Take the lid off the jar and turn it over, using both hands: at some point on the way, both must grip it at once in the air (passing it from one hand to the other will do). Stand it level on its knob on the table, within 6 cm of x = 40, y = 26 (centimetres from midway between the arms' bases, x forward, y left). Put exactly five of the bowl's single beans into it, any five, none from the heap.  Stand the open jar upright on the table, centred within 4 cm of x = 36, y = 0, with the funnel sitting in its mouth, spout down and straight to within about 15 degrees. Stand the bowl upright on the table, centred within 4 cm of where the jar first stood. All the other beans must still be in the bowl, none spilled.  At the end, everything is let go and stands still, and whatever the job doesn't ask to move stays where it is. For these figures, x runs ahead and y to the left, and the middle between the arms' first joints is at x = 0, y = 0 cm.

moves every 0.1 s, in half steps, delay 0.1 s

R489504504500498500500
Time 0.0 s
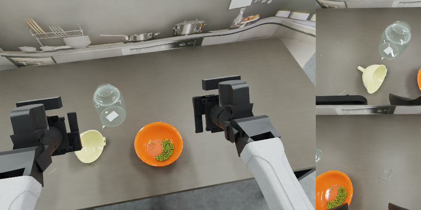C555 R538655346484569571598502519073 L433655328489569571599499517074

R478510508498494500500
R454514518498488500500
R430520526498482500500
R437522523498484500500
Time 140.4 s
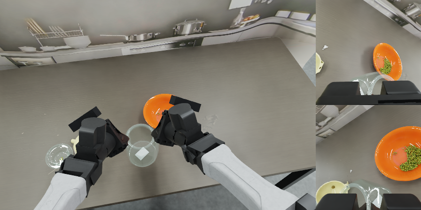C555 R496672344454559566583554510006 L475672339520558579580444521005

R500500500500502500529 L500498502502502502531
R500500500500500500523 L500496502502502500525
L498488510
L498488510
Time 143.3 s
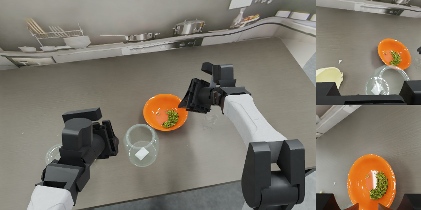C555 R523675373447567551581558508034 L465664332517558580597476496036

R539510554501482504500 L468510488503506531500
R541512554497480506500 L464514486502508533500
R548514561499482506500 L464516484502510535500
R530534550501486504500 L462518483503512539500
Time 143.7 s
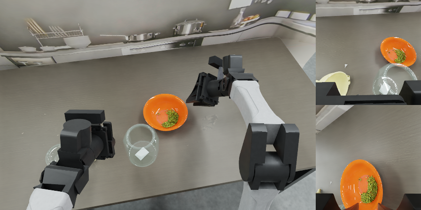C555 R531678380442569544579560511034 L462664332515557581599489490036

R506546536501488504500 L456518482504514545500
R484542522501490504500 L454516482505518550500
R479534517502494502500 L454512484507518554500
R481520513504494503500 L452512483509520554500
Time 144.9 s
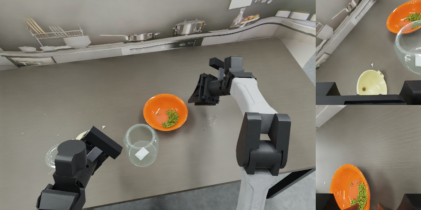C555 R532686385439568540578561515034 L447666328505550586573557462036

L456510486505520554500
L467516500503516541500
L476522510501512531500
L483526513497508520500
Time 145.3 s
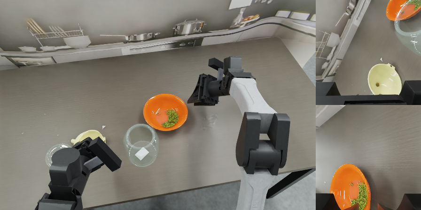C555 R532686385438568540577562515034 L441665328502546589555574461036

L488538512491504515500
L491540506490502508500
L491538505491500506500
L491536505491500503500
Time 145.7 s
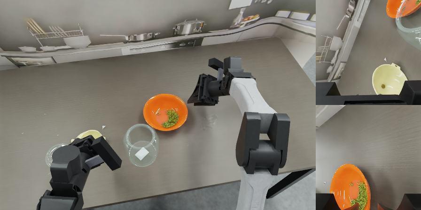C555 R532686385438568540577562515034 L440665331501545589548578460036

L491538506491500503500
L493538507492498501500
L494534501492498501500
L494532497492498501500
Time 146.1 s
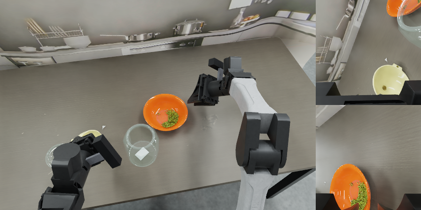C555 R532686385438568540577562515034 L440667333501545589547579460036

L495528495494498501500
L495528493492498501500
L493530493492498501500
L493530493492498501500
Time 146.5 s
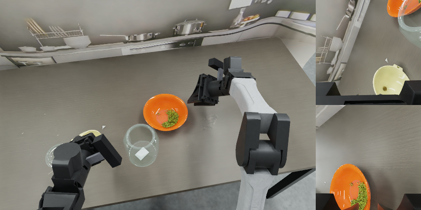C555 R532686385438568540577562515034 L440667334501544590547579460036

L495528493492498501500
L497516495
L498504498
hold
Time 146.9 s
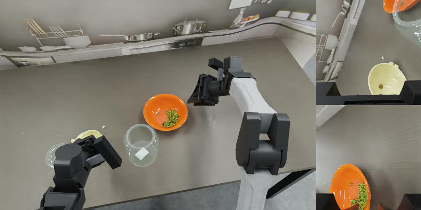C555 R532686385438568540577562515034 L439670333501547588547577458036

hold
hold
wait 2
R494512497 L498512510498500500500
R487524494498502500500 L496524522496500501500
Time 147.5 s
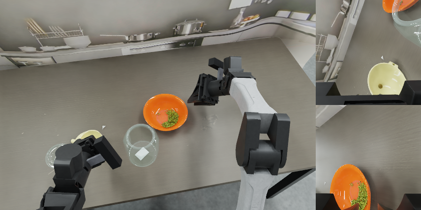C555 R532686386438567541577561516034 L439671333501548588547577458036

R474540487 L495532542
R468554474488502500500 L495526552
R471556470486502500500 L495516554504500501500
R480550474486504500500 L493500552508502499500
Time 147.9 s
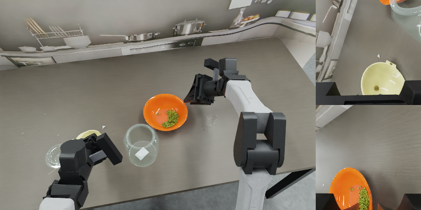C555 R528689387438565543577561520034 L438679337499552585547575454036

R488546476488506500500 L491486549512502500500
R492544476488506500500 L490482543512502500500
R495542473486506500500 L493480539510502500500
R494536475486504500500 L496480536508502499500
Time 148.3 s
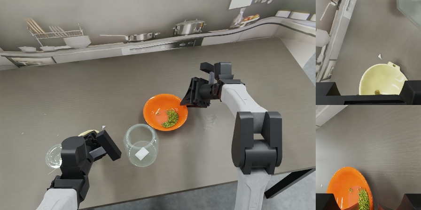C555 R525692387437565543577561520034 L436683342499551586548576456036

R496532477488504498500 L498476532508502499500
R498530477488504498500 L499476530510504500500
R500530478488504498500 L497478530510504500500
R502528478488504500500 L494482532508502499500
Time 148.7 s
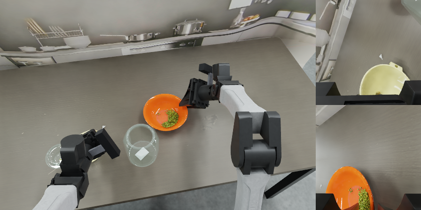C555 R524693386438565543577561520034 L435684344499551586548576456036

R502526478488504500500 L495484528508502499500
R502526478488504500500 L499476526508502499500
R503520482490504498500 L502472525510502502500
R502512490494502499500 L502472523508502501500
